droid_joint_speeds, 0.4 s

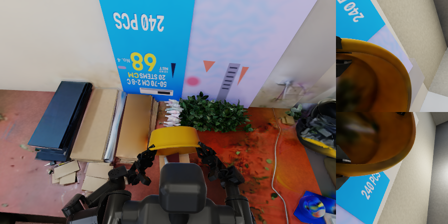R joints 6 -19 4 -82 28 -69 -1, 396 -126 310, 51 67 53, 19 -69 70, 13. L joints 9 53 -35 -110 -30 -26 46, 367 124 316, 65 -54 53, -3 -72 -70, 9. Camera -82 46 1350, 56 1 -83, 4 -100 2

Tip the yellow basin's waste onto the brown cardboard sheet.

[-0.01, -0.08, 0.01, -0.27, -0.05, 0.11, -0.04, 1.00, 0.01, 0.09, 0.11, -0.24, -0.03, 0.11, 0.01, 1.00]
